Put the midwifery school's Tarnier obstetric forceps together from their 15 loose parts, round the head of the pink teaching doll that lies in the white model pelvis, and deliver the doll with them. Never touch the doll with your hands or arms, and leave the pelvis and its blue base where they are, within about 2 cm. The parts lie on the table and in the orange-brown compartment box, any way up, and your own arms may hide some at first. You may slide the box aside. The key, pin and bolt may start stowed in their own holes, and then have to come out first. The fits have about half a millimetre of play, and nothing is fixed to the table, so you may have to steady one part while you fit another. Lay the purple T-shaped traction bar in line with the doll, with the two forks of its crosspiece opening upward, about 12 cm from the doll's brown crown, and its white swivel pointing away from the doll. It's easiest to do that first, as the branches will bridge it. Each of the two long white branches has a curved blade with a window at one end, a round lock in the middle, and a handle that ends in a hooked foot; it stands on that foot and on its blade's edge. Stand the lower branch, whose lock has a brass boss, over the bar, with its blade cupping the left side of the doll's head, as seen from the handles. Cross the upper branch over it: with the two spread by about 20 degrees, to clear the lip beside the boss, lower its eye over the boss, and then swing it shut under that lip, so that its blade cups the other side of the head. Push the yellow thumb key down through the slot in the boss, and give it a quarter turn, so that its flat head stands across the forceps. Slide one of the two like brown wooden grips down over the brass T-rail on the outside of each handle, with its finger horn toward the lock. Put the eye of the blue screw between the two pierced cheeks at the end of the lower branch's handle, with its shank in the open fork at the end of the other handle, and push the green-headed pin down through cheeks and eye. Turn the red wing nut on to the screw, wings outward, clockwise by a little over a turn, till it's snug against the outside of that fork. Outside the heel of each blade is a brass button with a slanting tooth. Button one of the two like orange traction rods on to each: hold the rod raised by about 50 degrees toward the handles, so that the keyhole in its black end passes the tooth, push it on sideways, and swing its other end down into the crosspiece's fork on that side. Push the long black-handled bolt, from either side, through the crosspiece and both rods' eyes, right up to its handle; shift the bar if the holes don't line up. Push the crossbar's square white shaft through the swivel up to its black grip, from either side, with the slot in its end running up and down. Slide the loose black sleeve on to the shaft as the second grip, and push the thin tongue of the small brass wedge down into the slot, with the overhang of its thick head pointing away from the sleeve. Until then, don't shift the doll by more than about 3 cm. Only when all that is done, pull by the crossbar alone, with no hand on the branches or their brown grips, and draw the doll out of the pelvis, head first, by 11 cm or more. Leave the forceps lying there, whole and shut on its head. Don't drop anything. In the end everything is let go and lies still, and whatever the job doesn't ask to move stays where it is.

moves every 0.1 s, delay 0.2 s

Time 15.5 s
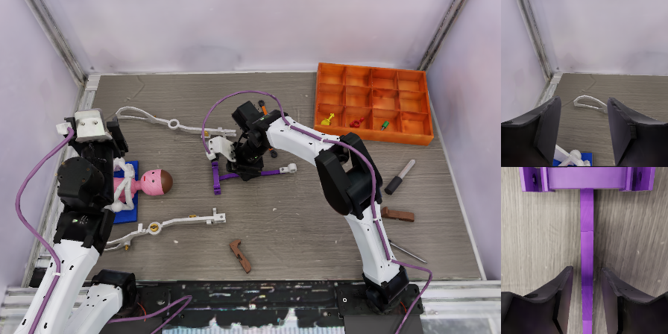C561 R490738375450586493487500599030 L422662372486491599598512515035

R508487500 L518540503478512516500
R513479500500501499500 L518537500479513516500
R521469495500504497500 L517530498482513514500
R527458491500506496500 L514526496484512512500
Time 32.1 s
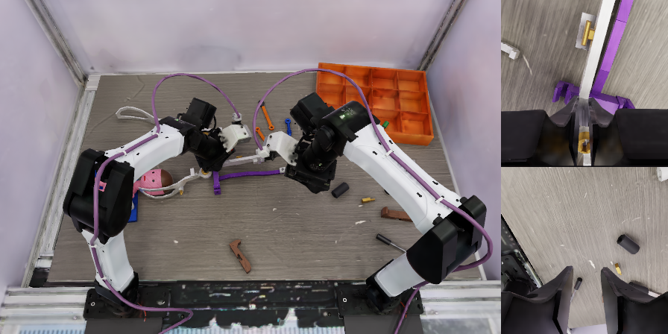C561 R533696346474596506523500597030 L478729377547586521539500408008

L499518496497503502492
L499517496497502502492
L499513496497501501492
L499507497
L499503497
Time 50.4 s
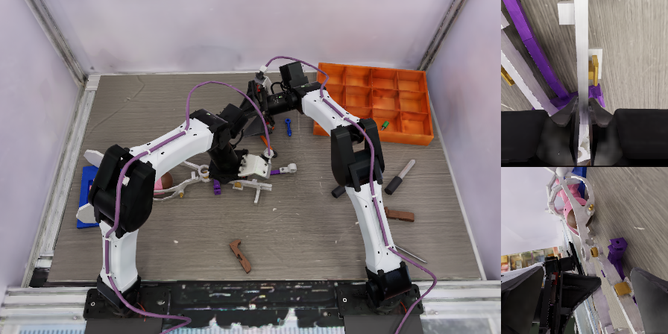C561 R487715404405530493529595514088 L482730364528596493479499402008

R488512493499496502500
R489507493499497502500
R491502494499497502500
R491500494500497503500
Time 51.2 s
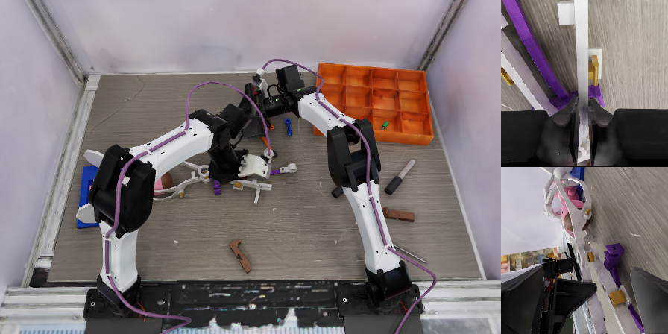C561 R485718404405529492528595514088 L482730364528596492479498402008

R499503497
R501504500
R502504500
R502503500
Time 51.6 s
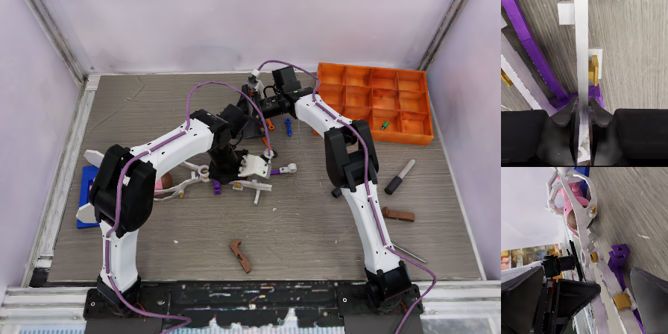C561 R483717402404527490526595515088 L482730364528596492479498402008

R502502500
R502502500
R502502500
R502501501
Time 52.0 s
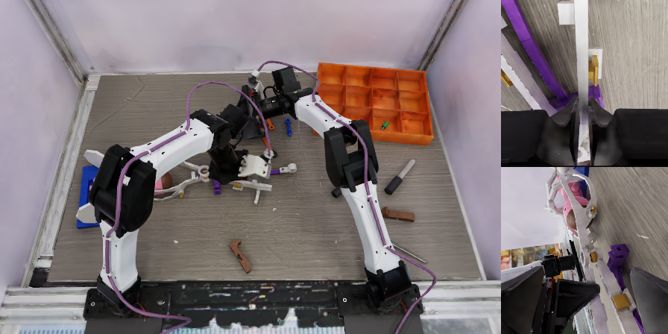C561 R483718402404527490526596514088 L482730364528596492479498402008

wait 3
L501500499
L502501498
L502501498
L501501498
hold
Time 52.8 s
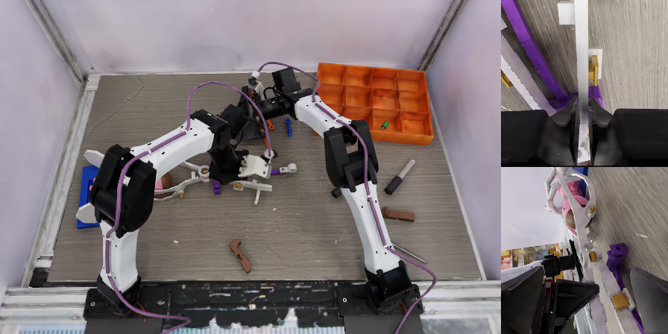C561 R483718402404528489526596514088 L483730364528596492478498402008

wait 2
L500504500
L500506500
L500508500
L500509501
L501508501
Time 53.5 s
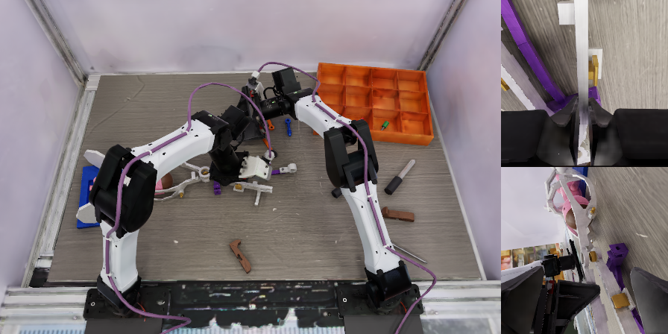C561 R483718401404528489526596514088 L483731363527596491478497402008

L501505502
L501504502
L501503502
L501503502
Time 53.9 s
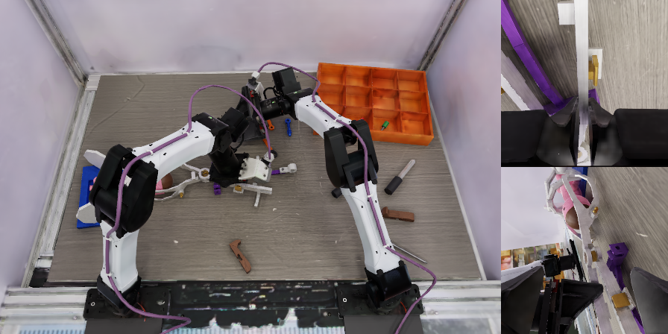C561 R483718401405528489526596513088 L483732363527596491478498402008

L501503501
L500503501
L500502501
hold
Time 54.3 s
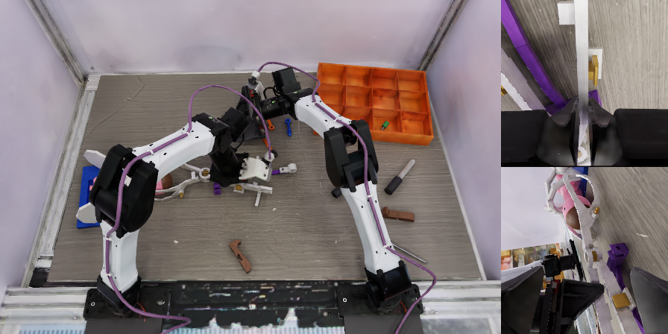C561 R483718402404528489526596514088 L483732363528596492478498402008

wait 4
L500502501
L500504501
L500504501
L500504501
L500503500
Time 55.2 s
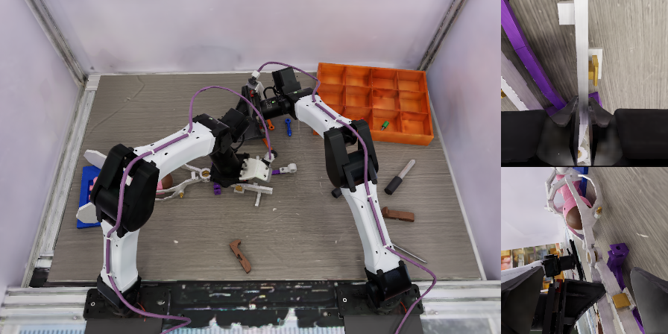C561 R483718402404528489526596514088 L483733363528596492478498402008

L500502500
hold
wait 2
L500501500
hold
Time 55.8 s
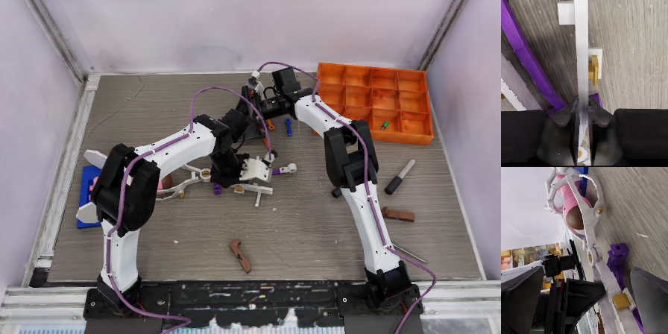C561 R483718402404528489526596514088 L483734363528596492479498402008

hold
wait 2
L501500502500496500492
L501499504501493500492
L502499506500490500492
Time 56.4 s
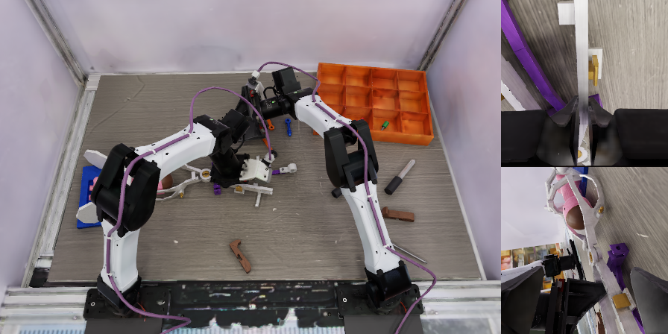C561 R483718402404528489526596514088 L483734363528596492479498402008

L502499507500488500492
L502499508500487500492
L502498509500486500492
L502497510500485500492
